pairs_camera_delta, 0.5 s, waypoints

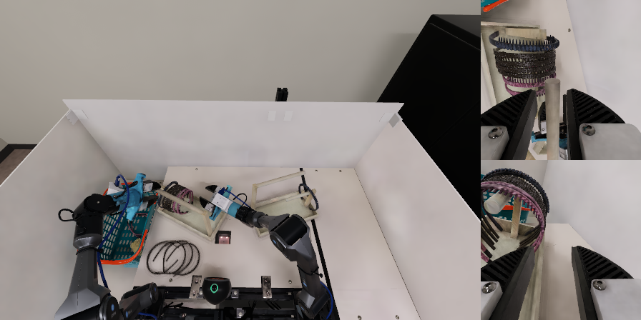R -161 156 909, -82 -31 48, 47 -84 26, 39. L -326 124 759, 29 -5 95, 30 -94 -14, 29. Camera 923, 1 -64 -77

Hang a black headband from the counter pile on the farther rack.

R: position x=+54 y=-40 z=-36 rotation rx=+4.0 ry=+14.5 rz=-3.1 grip=+1 | L: position x=-1 y=+33 z=-25 rotation rx=-4.2 ry=-2.1 rz=-5.5 grip=-11
